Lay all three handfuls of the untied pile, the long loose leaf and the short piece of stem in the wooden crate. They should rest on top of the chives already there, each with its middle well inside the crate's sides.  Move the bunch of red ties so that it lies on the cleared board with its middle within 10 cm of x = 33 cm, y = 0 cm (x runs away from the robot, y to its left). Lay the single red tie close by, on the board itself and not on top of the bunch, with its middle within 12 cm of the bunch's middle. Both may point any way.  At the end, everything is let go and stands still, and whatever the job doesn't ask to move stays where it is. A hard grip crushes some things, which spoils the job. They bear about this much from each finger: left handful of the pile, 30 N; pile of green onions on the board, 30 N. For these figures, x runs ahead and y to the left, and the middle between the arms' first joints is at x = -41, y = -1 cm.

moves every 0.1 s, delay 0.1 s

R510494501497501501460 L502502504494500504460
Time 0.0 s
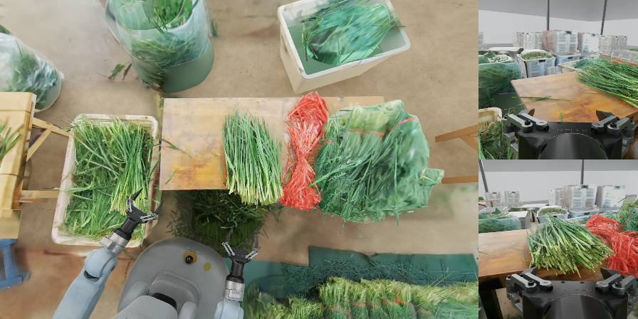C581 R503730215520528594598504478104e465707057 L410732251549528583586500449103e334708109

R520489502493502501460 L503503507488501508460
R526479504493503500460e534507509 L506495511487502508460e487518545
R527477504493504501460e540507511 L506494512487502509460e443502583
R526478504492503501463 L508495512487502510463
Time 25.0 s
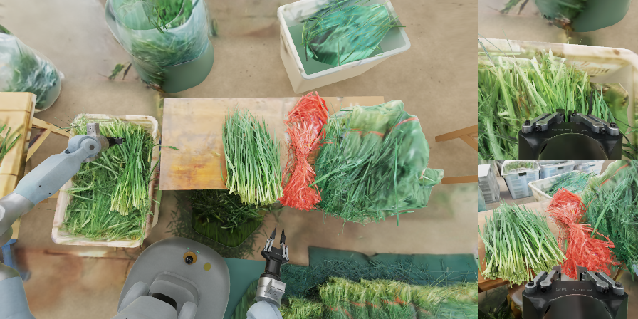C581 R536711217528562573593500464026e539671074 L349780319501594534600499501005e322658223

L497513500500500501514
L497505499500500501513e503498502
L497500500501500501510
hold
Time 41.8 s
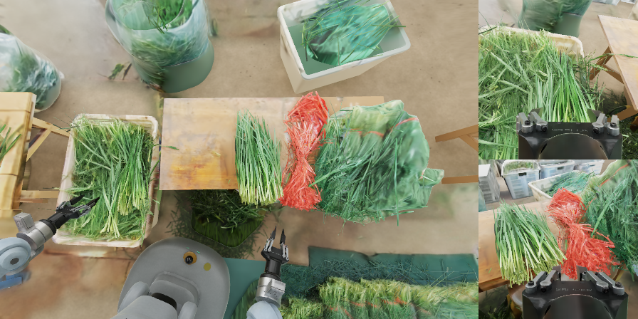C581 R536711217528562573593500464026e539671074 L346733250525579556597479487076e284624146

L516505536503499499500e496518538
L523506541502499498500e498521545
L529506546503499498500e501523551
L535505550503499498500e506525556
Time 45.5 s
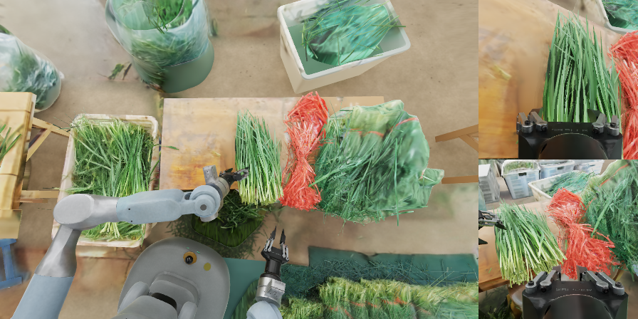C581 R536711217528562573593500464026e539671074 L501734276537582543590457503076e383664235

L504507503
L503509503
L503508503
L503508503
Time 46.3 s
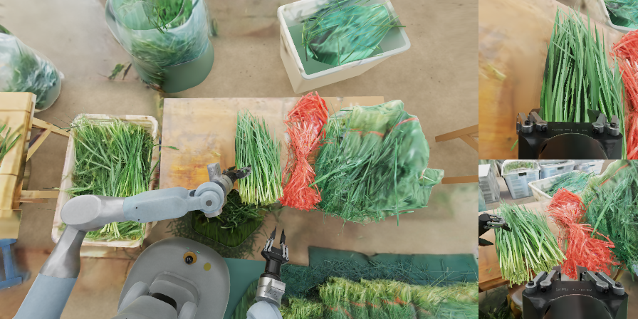C581 R536711217528562573593500464026e539671074 L504738279537582543590457504076e386666234

L500502499
L500502499
L500502499
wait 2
L501503501
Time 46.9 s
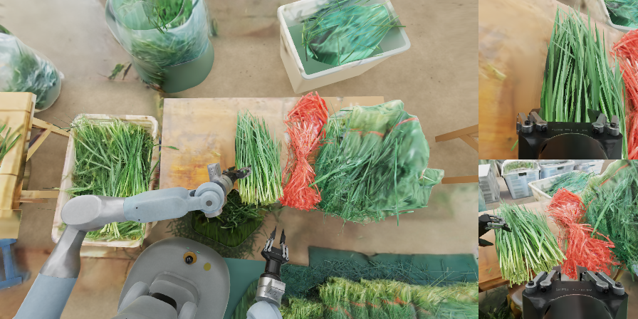C581 R536711217528562573593500464026e539671074 L503739278537582543590457503076e386666234

L502505502
L502506503
L502506503
L502506503
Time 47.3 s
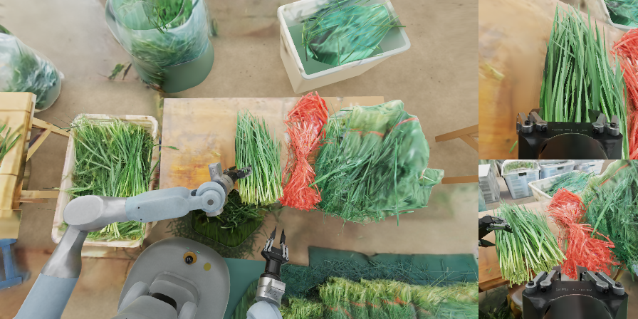C581 R536711217528562573593500464026e539671074 L505741279538582543590457503076e387667233

L501505503
L501505503
L502506504
L502506503
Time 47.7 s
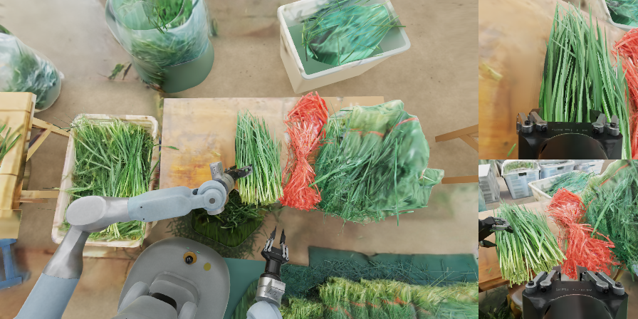C581 R536711217528562573593500464026e539671074 L506743280538582543590457503076e389667233

L501506503
L502506503
L501506503
L501506503
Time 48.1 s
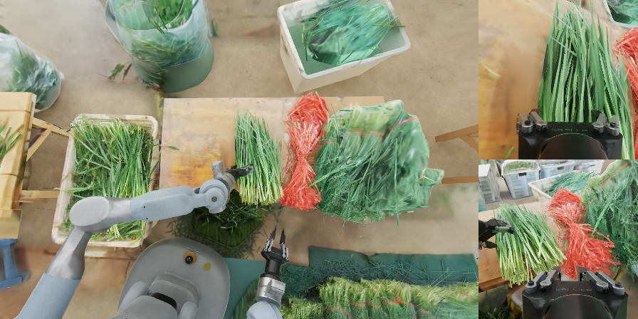C581 R536711217528562573593500464026e539671074 L506745281538582543590457503076e390668232

L502506504
L502505503
L501505503
L501506504
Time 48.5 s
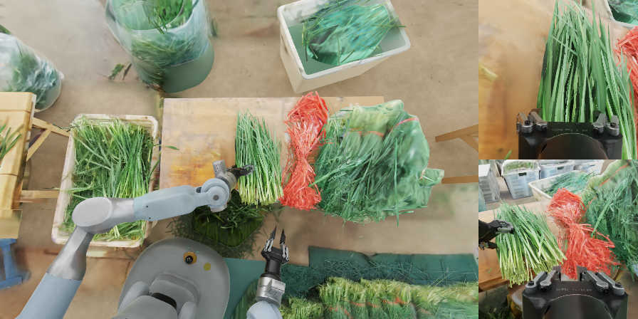C581 R536711217528562573593500464026e539671074 L507747282538582543590457503076e392669231

L502506503
L501504502
hold
hold
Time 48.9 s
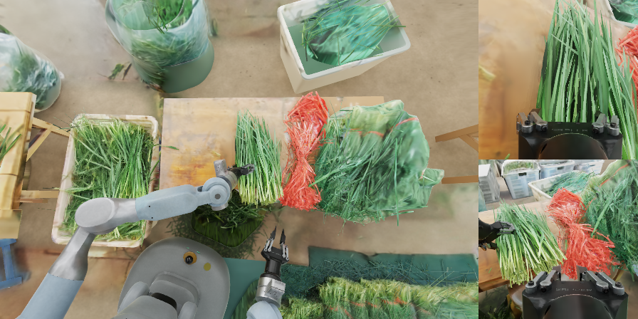C581 R536711217528562573593500464026e539671074 L508749283537582543590457503076e393670231

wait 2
L499500500500500501493
L500500500500500501493
L500499500500500500486
L499499501500500500486
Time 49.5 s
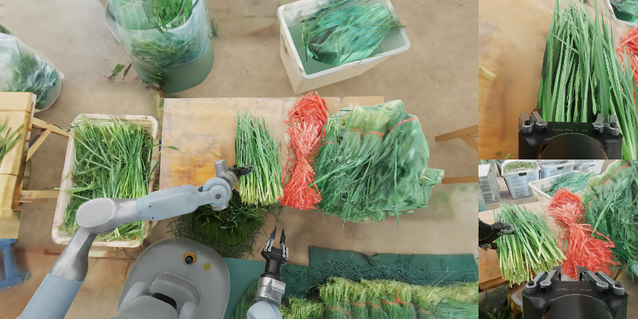C581 R536711217528562573593500464026e539671074 L508749283537582543591458503068e393670231

L499499501500499500486
L500499500500499500486
L500499500500500500486
L501499500500500500486
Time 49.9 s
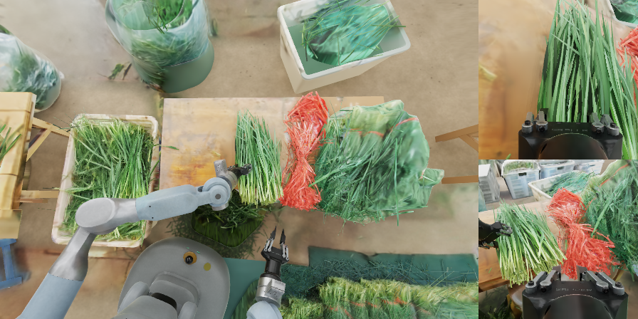C581 R536711217528562573593500464026e539671074 L507749283537582543591458503049e393670231

L501499500500500500486
L501500500500500500486
L501500500500500500486
L501500499500500500486
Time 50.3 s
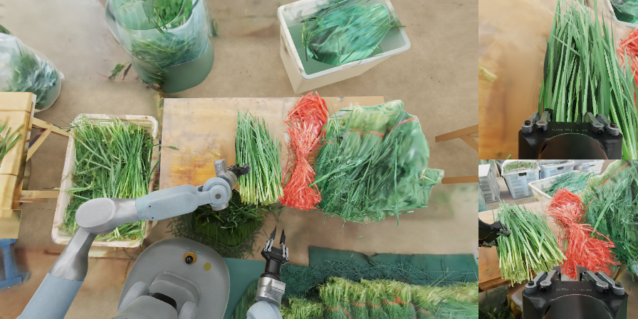C581 R536711217528562573593500464026e539671074 L507749283536582543591458503035e393669231

L501500499500500500486
L501500499500500500486
L500500499500500500486
L500500500500500500486
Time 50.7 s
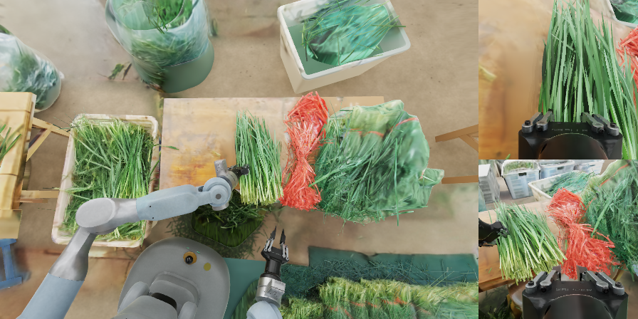C581 R536711217528562573593500464026e539671074 L508749283536582543591458503027e393669231

L500500500500500500486
L499500500500500500493
L499500500500500500493
L500500501500500500493
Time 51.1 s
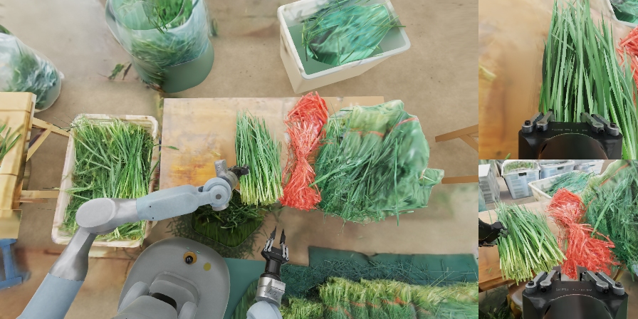C581 R536711217528562573593500464026e539671074 L508749283537582543591458503027e393669231

hold
L498497501
L496495500
L495492501
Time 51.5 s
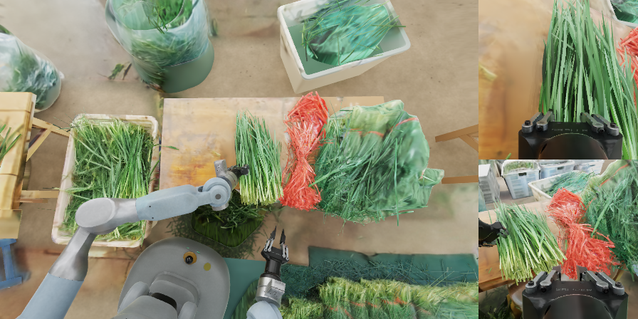C581 R536711217528562573593500464026e539671074 L507748283536583543591458503027e392669231

L495491502
L495485502
L495479502
L491468503
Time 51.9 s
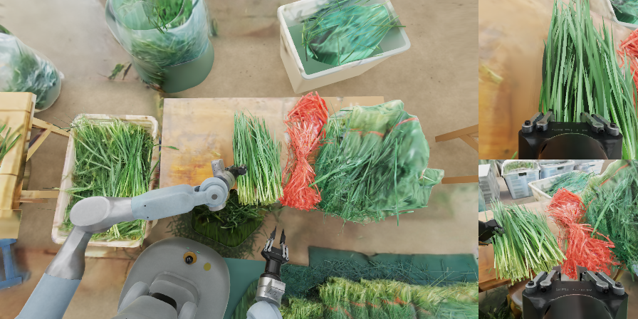C581 R536711217528562573593500464026e539671074 L504745283536583543591459503027e389667232

L486461503
L480466503
L477474500
L475480499
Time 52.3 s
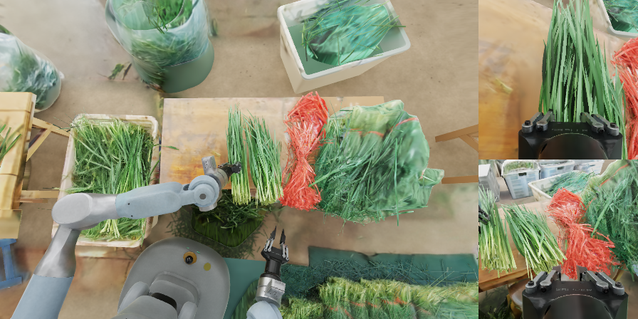C581 R536711217528562573593500464026e539671074 L496732283536583543591459503027e380662236

L477479500
L489485500
L498493500
L501498499
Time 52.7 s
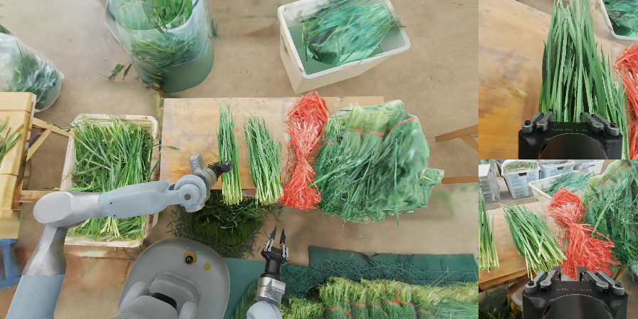C581 R536711217528562573593500464026e539671074 L490727283536583543591458503027e373660237

L501498500
L501498501
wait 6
L485501497
L470502493500501501490
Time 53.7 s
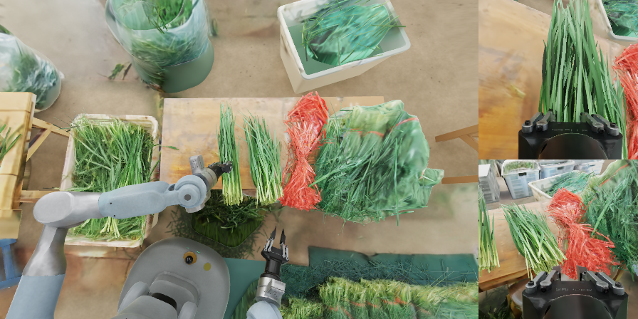C581 R536711217528562573593500464026e539671074 L489727283537582543591458503027e371660237

L467503493
L470503490500501502490
L467504489
L466505490500501502490
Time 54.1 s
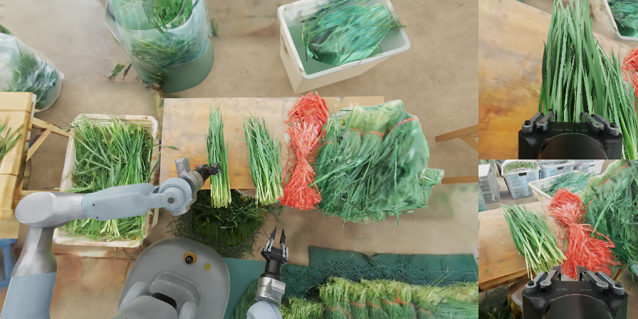C581 R536711217528562573593500464026e539671074 L475727280535583543591460503027e359659236

L465505490
L466504489500502502490
L466504490
L466504489500502502490
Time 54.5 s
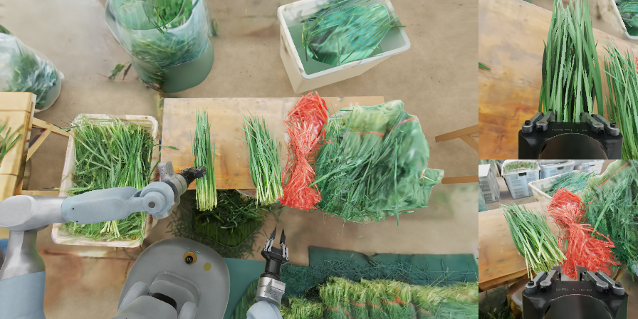C581 R536711217528562573593500464026e539671074 L461728278534584543592462502027e346658234

L465505488
L467505489500501502490
L467505489500502502490
L466504489500502502490
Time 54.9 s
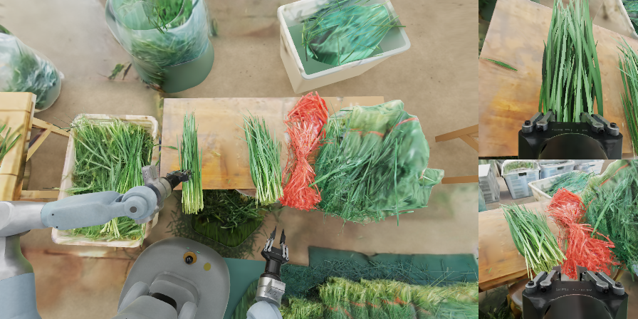C581 R536711217528562573593500464026e539671074 L447729274533584543593463500027e333657229

L465504490
L466504489499501502490
L465505489499502503490
L467505489
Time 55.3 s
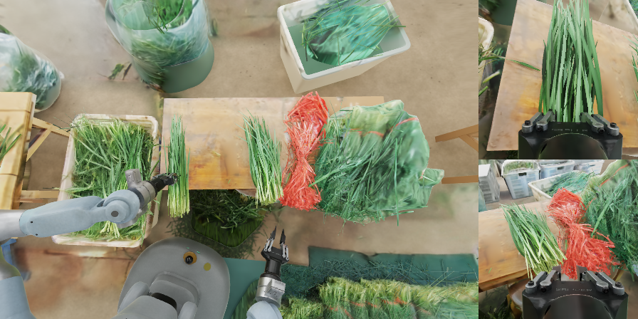C581 R536711217528562573593500464026e539671074 L433729271531585542594466500027e321654223

L466505489
L465505489500501502490
L465504489
L467504488500502502490
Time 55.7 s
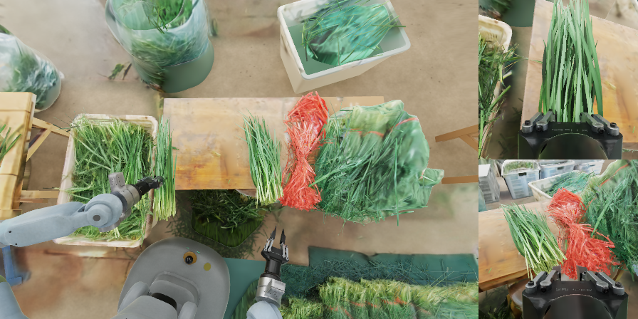C581 R536711217528562573593500464026e539671074 L419730268530586542595468499027e310652214

L465505489
L466505489499501502490
L465505489
L465504489500501502490
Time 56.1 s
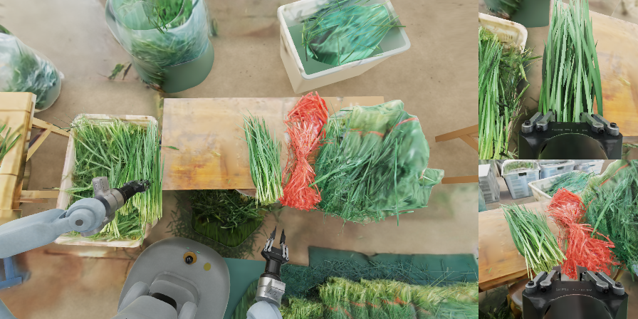C581 R536711217528562573593500464026e539671074 L407731265529586542595469497027e301648205

L465505489
L467505488499501502490
L464505489
L466504489499501502490
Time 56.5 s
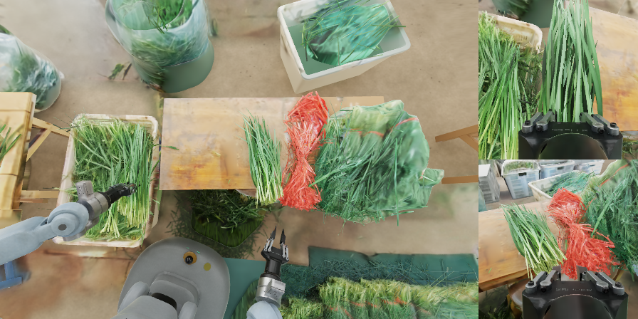C581 R536711217528562573593500464026e539671074 L391731262527587542596472496027e292644191

L465505489499501502504
L466505489
L464505489499500502490
L465505489499500503490
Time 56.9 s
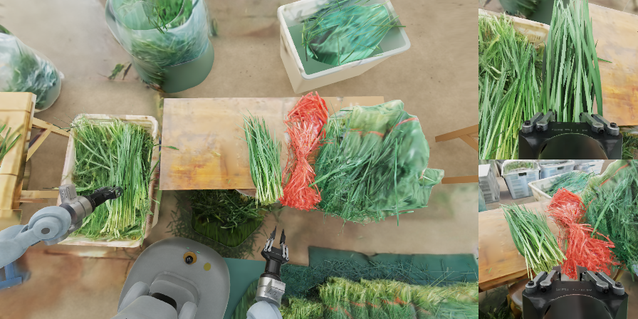C581 R536711217528562573593500464026e539671074 L377732259526587542596474495027e286639178

L465504489499501502504
L465504489
L464505489500500502490
L463506489
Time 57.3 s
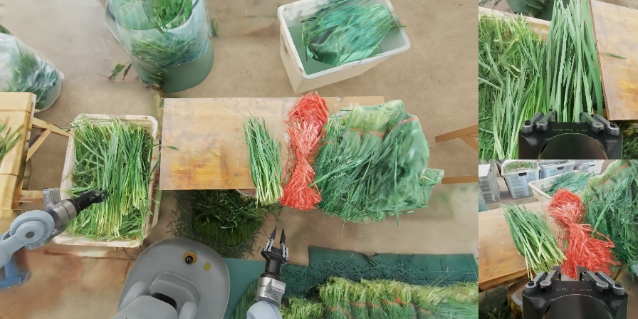C581 R536711217528562573593500464026e539671074 L363733256524587542597476493026e284634166

L465506488499500502504
L464505490
L464504490499500502490
L463505490e502480481
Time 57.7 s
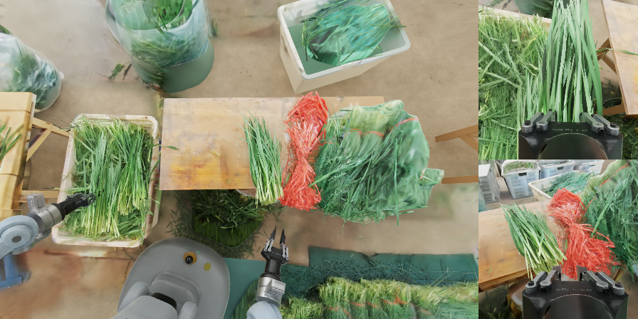C581 R536711217528562573593500464026e539671074 L349733252523588542597478492026e283629155

L463506489499500502504e503478484
L461506490499500503500
L463506490499500502490
L467513490499500502490
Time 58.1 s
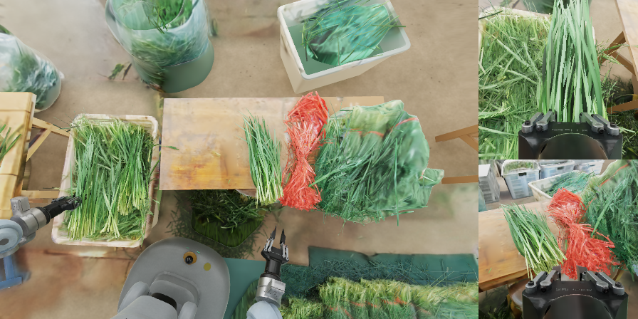C581 R536711217528562573593500464026e539671074 L336735250522588542598480491026e284623149

L467521489498500502504e503486502
L471523490e503486507
L476529493
L484535494499499501490
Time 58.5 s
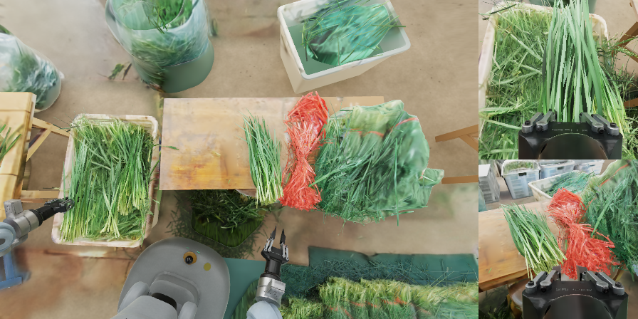C581 R536711217528562573593500464026e539671074 L325743248520589541598482491026e285620150

L490536493
L493537494499500501504
L496538496
L498537494
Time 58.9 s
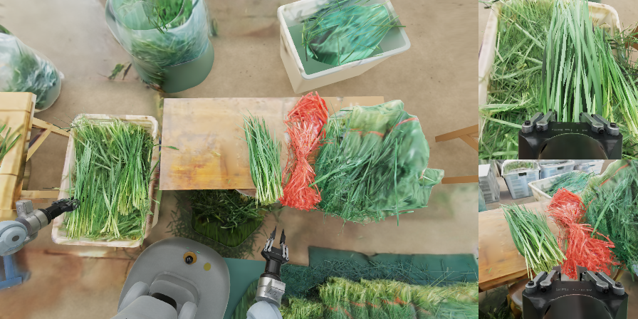C581 R536711217528562573593500464026e539671074 L323757247520589542598482491026e284623158

L497522495
L496519495
L497520497
L498522495
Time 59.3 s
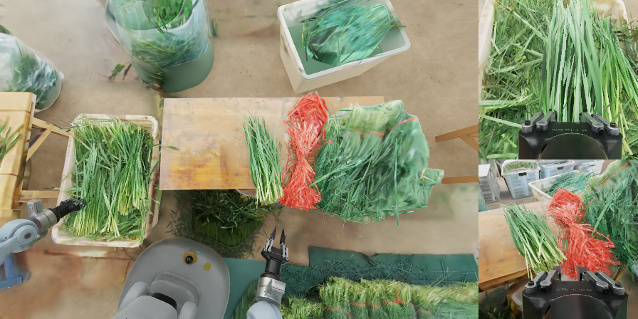C581 R536711217528562573593500464026e539671074 L323766247520589541598482491026e284627164

L497517496
L498513496
L498511496
L498510496
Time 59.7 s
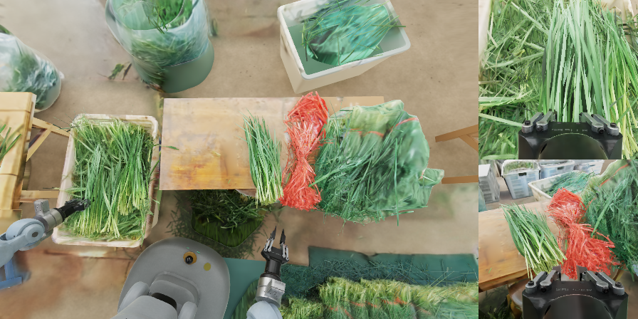C581 R536711217528562573593500464026e539671074 L323771247520589541598483491026e284630168

L498510496
L498510496
L498510496
L498508496
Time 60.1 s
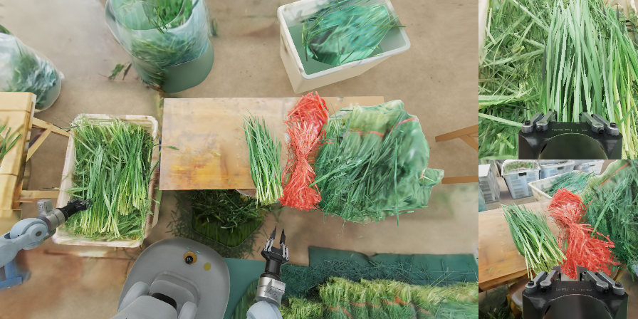C581 R536711217528562573593500464026e539671074 L323774247520589541598483491026e285631170

L498505496
L498502497
L498502497
L498502497
L499501497
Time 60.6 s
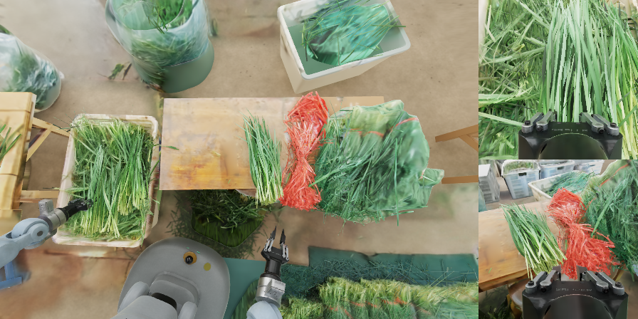C581 R536711217528562573593500464026e539671074 L322775246520589541598483491026e285632171

hold
hold
hold
L499500500500500500532
L500500500500500500532
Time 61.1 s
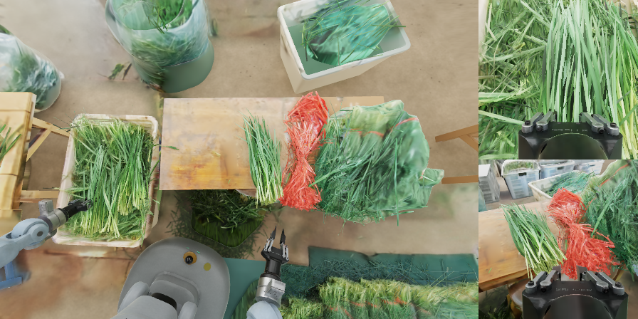C581 R536711217528562573593500464026e539671074 L322775246520589541598483491034e285632171

L500500500500500500523
L500501500500500500507
L500500500
hold
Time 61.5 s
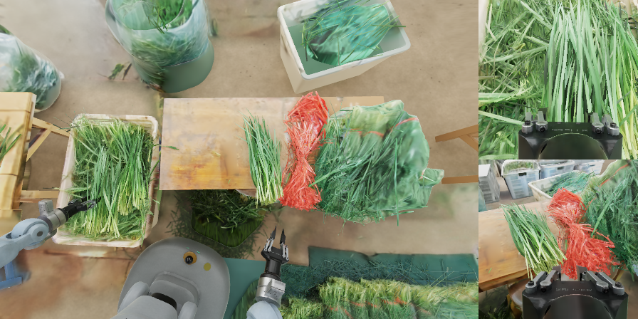C581 R536711217528562573593500464026e539671074 L322775246520589541598483491057e285631170

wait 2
L497489494
L495477488
L495463486
L498455485
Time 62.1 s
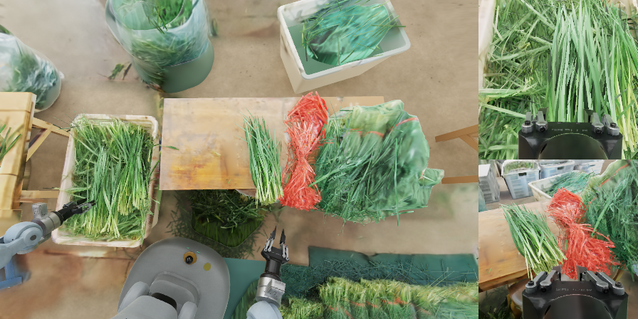C581 R536711217528562573593500464026e539671074 L320767241519590540598483492057e284625162

L505450491502500499540
L513449497503500498540
L523451505504500497534
L527454510505500497516
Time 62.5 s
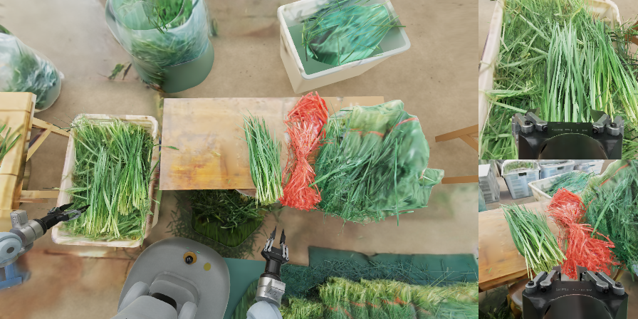C581 R536711217528562573593500464026e539671074 L322750238520589542598482492091e285617149

L531455513505500497506
L530456513505500497500
L527462512505500498500
L522469510504500498500
